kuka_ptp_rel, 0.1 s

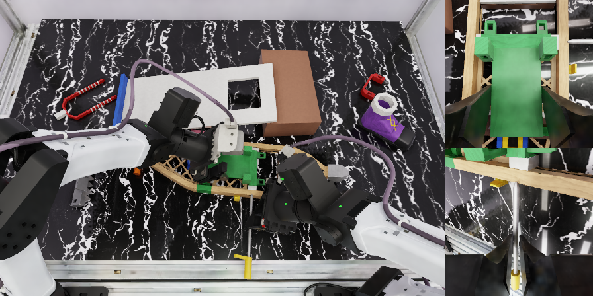R joints 39 72 27 -11 -14 51, 162 -88 34, 27 51 -82, -6 -84 -54, 6. L joints -37 111 61 0 43 43, 293 -29 36, -3 -82 -57, -100 8 -6, 58. Camera -10 -11 724, 45 -1 -89, 0 -100 1

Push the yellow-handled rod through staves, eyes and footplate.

R: GRIP(0.0)
L: PTP_REL {A1 -0.05, A2 0.13, A3 0.30, A4 -0.53, A5 -0.04, A6 0.37}
L: GRIP(44.8)
